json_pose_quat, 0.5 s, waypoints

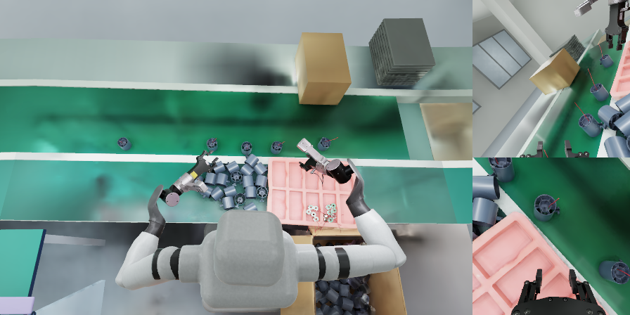R 431 -285 141, 47 26 -84, 69 -71 16, 41. L 433 139 192, 72 -68 -11, -58 -51 -64, 35. Camera 32 29 1347, 32 0 -95, 0 -100 -1
{"right": {"position": [0.431, -0.285, 0.141], "rotation": [0.028, -0.881, -0.383, -0.277], "gripper": 0.041}, "left": {"position": [0.433, 0.139, 0.192], "rotation": [0.018, 0.558, -0.495, 0.666], "gripper": 0.035}}

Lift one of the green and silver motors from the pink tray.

{"right": {"position": [0.339, -0.320, 0.103], "rotation": [0.013, -0.819, -0.555, -0.147]}, "left": {"position": [0.369, 0.097, 0.183], "rotation": [0.009, 0.310, -0.652, 0.691], "gripper": 0.034}}
